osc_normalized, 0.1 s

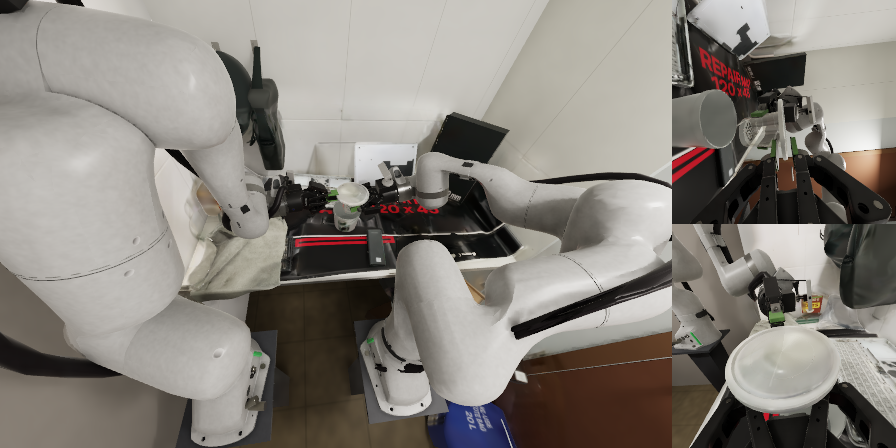R 450 -150 165, -8 97 -21, 100 8 0, 65. L 442 -88 212, 17 -98 -3, 1 -3 100, 22. Camera -102 -7 719, 63 -11 -77, -11 -99 5

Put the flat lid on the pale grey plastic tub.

[0.000, 0.000, 0.000, 0.000, 0.000, 0.000, 0.43, 0.002, -0.005, 0.003, 0.000, 0.000, 0.000, 0.50]
